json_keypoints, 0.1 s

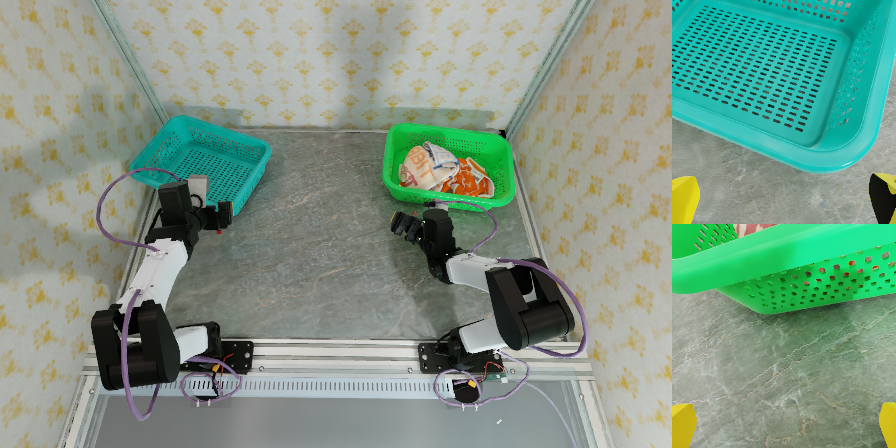R 351 -219 62, 81 13 -57, -10 -93 -35, 93. L 345 337 142, 75 2 -66, 1 -100 -1, 87. Camera -168 2 956, 50 0 -87, 0 -100 0
{"right": {"points": [253.8, -234.2, 130.2, 356.9, -166.4, 81.6, 345.1, -271.4, 41.6]}, "left": {"points": [255.4, 334.7, 221.3, 346.1, 283.3, 141.4, 344.7, 390.3, 142.5]}}

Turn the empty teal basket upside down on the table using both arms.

{"right": {"points": [261.9, -201.7, 144.6, 360.4, -121.0, 107.5, 353.4, -218.0, 50.1]}, "left": {"points": [281.5, 356.3, 253.7, 349.9, 295.6, 161.5, 361.3, 393.8, 158.4]}}
